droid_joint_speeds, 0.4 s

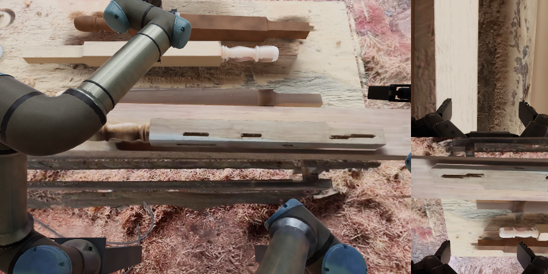R joints 44 -126 110 -96 -70 -41, 377 -438 426, 49 0 -87, 1 100 0, 87. L joints 62 -49 65 -102 -92 -117, 710 135 111, -8 0 -100, -100 0 8, 88. Camera 65 -20 1008, 33 -1 -94, -1 -100 1

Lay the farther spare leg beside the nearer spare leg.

[0.00, 0.00, 0.00, 0.00, 0.00, 0.00, 0.00, 0.04, 0.02, -0.02, -0.05, 0.03, 0.03, 0.00]
